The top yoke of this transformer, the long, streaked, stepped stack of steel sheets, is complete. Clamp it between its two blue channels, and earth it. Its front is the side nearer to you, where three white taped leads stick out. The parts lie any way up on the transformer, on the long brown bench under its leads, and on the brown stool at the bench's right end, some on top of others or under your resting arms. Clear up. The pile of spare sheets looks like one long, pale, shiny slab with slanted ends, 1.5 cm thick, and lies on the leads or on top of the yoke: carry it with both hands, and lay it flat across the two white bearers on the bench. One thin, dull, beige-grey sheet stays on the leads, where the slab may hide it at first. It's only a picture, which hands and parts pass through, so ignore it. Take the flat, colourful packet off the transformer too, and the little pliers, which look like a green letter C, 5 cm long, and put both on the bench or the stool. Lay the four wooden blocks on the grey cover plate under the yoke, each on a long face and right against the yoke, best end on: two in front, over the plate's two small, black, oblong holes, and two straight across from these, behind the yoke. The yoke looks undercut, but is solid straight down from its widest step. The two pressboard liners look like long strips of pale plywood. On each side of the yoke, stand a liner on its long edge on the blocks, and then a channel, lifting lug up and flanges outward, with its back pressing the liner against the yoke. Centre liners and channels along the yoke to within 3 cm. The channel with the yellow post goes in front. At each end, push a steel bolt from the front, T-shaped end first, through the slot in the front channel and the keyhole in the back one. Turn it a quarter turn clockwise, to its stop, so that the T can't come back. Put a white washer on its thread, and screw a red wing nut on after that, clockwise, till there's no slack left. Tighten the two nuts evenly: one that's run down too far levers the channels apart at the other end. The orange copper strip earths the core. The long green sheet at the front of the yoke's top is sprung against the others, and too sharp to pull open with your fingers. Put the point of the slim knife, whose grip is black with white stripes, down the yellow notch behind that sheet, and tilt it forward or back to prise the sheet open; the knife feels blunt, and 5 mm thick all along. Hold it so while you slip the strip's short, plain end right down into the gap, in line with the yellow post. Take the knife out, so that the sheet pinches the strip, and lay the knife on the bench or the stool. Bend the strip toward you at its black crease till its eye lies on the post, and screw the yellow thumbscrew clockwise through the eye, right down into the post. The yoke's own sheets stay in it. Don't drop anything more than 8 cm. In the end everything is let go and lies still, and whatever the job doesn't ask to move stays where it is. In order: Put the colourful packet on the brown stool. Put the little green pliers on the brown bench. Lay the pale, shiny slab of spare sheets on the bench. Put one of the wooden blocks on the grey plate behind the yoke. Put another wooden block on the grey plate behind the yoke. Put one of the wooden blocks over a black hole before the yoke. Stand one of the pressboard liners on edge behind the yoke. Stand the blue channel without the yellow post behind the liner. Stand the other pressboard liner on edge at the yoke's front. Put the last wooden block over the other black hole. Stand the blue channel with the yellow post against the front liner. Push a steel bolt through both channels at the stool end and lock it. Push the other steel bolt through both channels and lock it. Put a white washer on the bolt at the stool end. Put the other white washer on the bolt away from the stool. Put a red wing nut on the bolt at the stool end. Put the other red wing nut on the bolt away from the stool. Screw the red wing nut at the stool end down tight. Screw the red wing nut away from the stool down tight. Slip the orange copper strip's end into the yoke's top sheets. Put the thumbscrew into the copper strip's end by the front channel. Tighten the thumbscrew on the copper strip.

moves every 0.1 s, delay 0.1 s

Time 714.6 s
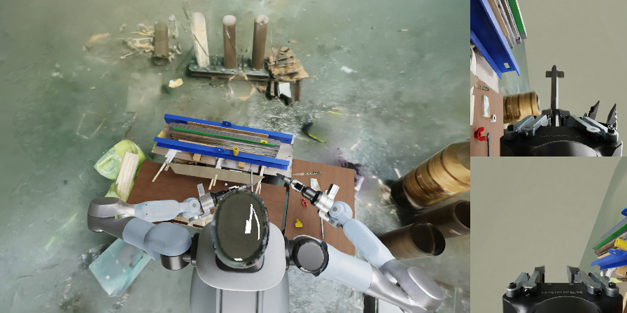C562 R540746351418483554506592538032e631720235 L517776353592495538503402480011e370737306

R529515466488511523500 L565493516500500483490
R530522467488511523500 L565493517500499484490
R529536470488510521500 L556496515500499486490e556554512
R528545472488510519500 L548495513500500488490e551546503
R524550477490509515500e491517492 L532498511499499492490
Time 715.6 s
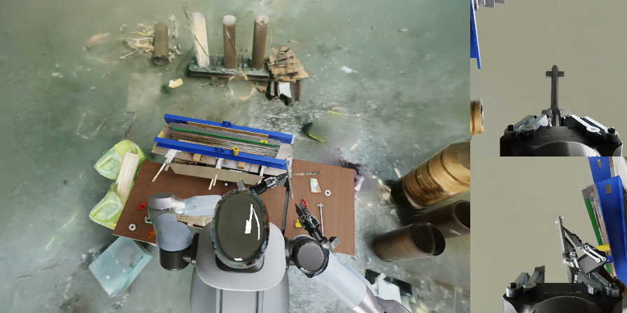C562 R564776328453467582460591514032e617729214 L557772365584462538468408479011e407774322

R504512495498501503500
R504512496498501503500 L500498500
R502508497499501503500 L500497499
R500503498 L501497499
L501497499
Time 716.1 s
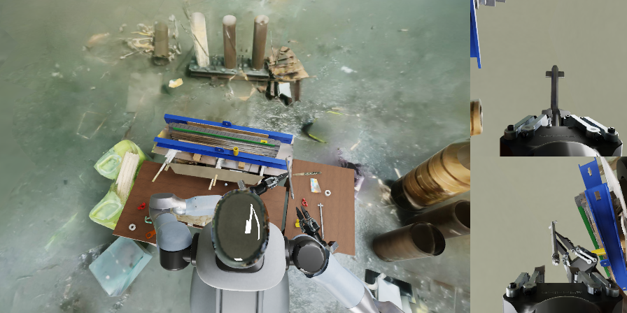C562 R566781327456467584457589513032e615732213 L557772365584462538468408479011e408774322

L501497499
L501497499
L501497499
L500497499
L500498500
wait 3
R495496512
R490492523
R487487528
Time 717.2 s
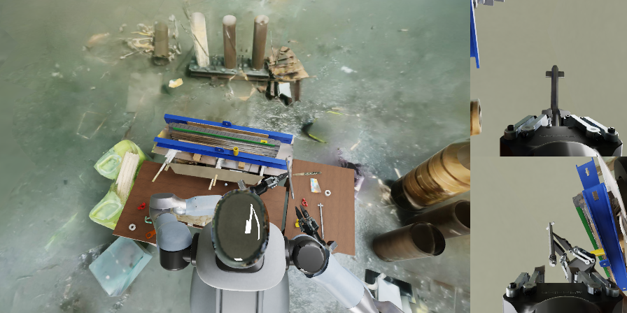C562 R565781329457468584456589512032e615733213 L557772365584462538468408479011e408774322

R487488526
R490490520
R493492515502500500500
R496496508
R499498503
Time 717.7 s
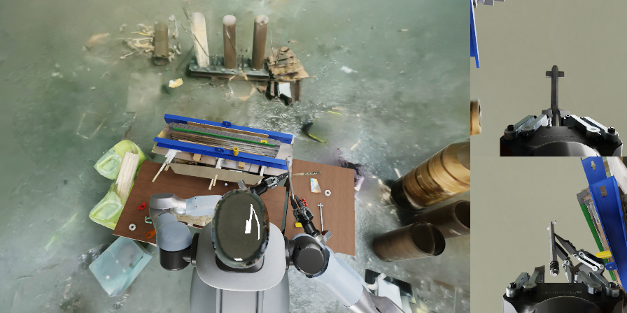C562 R560777339457467584456589513033e616738216 L557772365584462538468408479011e408774322

R500500501500500500467
R500500501500500500467
R500500501500500499477
R500500501500500499486
R500500501500500499486
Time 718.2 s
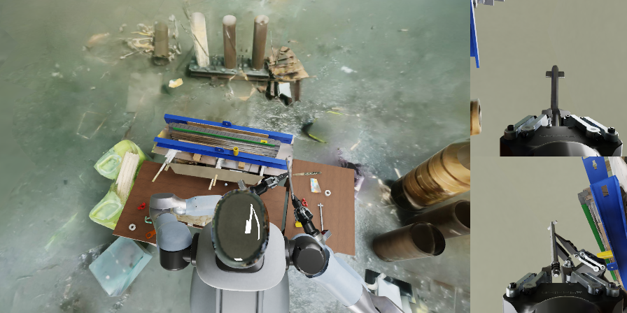C562 R560776339457466584456589513014e616738216 L557772365584462538468408479011e408774322

R500500500500500500486
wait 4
L500500499500500500520
L500500499500500500520
L500500499500500500517
L500501500500500501506
hold
hold
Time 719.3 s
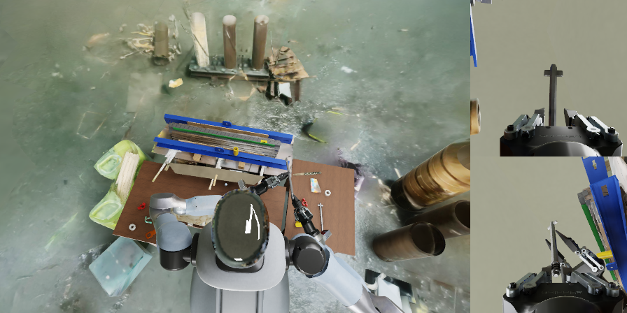C562 R559776339457466584456589513014e616738216 L558771365584461538467408479030e408774322

L499503501
L499503501
L489507497
L479511492
L472516487
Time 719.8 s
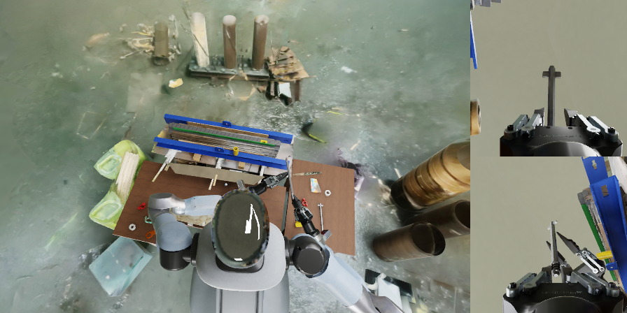C562 R559776339457466584456589513014e616738216 L555772365584461538468408478030e406773321

L470516485
L477513488
L485509491e488502485
L494504494e495504490
L497502499
